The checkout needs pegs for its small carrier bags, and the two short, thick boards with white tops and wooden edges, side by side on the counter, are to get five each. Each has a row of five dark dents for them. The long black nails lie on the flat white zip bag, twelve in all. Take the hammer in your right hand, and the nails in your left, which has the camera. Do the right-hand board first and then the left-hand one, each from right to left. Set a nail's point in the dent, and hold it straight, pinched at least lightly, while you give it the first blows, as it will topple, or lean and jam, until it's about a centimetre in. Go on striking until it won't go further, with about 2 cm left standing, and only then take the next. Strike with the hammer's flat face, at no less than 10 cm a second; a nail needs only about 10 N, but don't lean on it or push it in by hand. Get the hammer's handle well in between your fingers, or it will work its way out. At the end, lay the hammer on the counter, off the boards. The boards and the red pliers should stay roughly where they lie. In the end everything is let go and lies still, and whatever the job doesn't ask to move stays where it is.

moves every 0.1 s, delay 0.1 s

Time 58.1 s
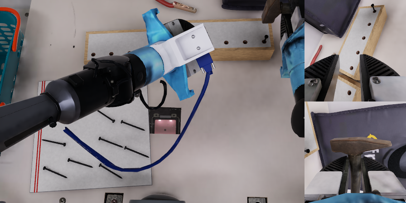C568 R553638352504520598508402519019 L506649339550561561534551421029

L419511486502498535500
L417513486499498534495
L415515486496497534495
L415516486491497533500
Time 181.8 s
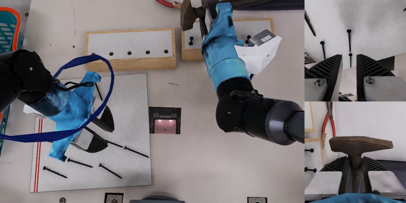C568 R513640354485523596504403523020 L464665295534594490535497594020

L499504499
hold
hold
hold
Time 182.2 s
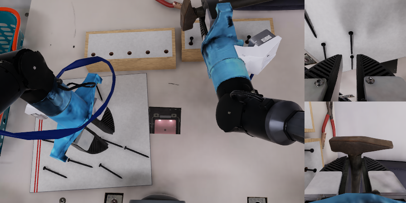C568 R513640354485523596504403523020 L464666295533594488535500594020

L500495500503501499500
L500489500506501499500
L500496500503500500500
L500504499498500501500
L499507498497500501500
L499505498
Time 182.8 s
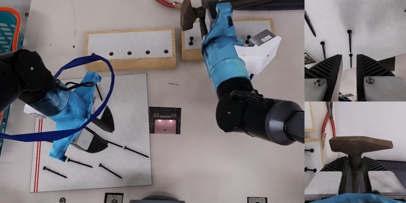C568 R513640354485523596504403523020 L464665295534594489535498594020

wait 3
L500495500503501499500
L500490500505501499500
L500496500502500500500
L499505499498500501500
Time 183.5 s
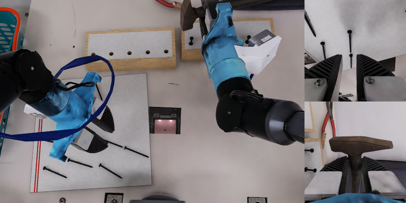C568 R513640354485523596504403523020 L464665295534594490535497594020

L499506498
L499504499
L500501500
L500501500
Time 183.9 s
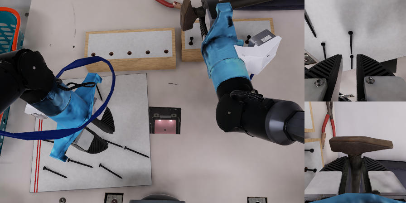C568 R513640354485523596504403523020 L464666295533594488535499594020

hold
L500495500503500499500
L500490500506500499500
L500496500502501499500
L500505498498501501500
L499506498497501501500
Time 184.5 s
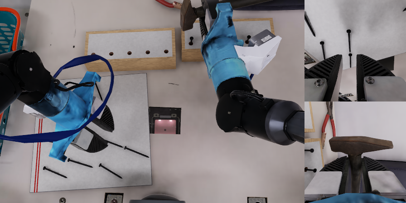C568 R513640354485523596504403523020 L464665295534594490535497594020

L500504498
hold
hold
hold
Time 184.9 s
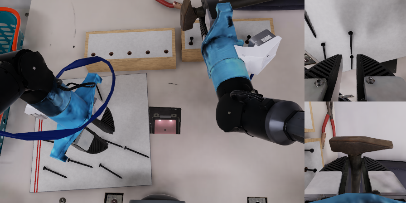C568 R513640354485523596504403523020 L464666295533594488535499594020

L500495500503500499500
L500489500505500499500
L500496500502500499500
L500504499498500500500
L499506498497500501500
L500504499
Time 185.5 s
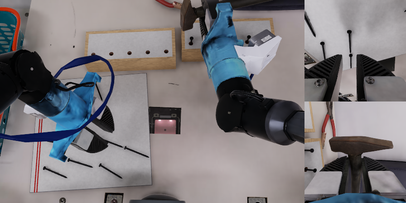C568 R513640354485523596504403523020 L464665295534594489535498594020

L500501499
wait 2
L500495500503500499500
L500489500505500498500
L500496500502501499500
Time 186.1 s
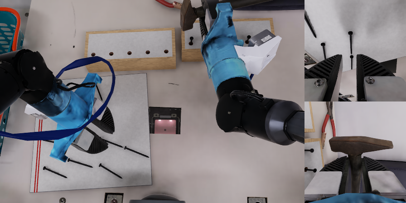C568 R513640354485523596504403523020 L464665295534594489535498594020

L500505499498500501500
L500506498497500501500
L500504499
hold
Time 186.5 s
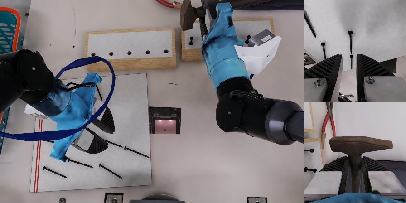C568 R513640354485523596504403523020 L464666295533594489535499594020

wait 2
L500495500503500499500
L500489500505500498500
L500496500502500499500
L499505499497500501500
